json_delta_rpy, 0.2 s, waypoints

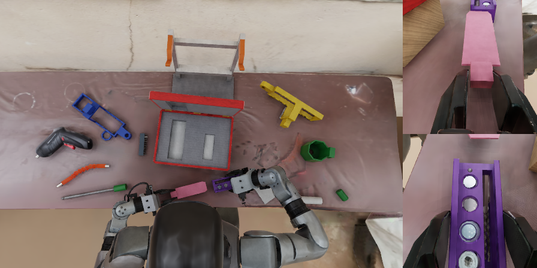R 135 -115 29, -17 68 -71, 96 27 3, 44. L 88 82 29, 27 -89 -36, -96 -28 -3, 20. Camera 158 2 860, 17 -1 -98, 4 -100 2

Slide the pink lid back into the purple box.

{"right": {"position": {"x": 0.6, "y": -0.3, "z": 0.0}, "rotation": {"roll": -0.3, "pitch": 0.4, "yaw": -0.2}, "grip": 0.00}, "left": {"position": {"x": -1.6, "y": -12.1, "z": -2.0}, "rotation": {"roll": -0.9, "pitch": 0.1, "yaw": -0.7}, "grip": 0.00}}
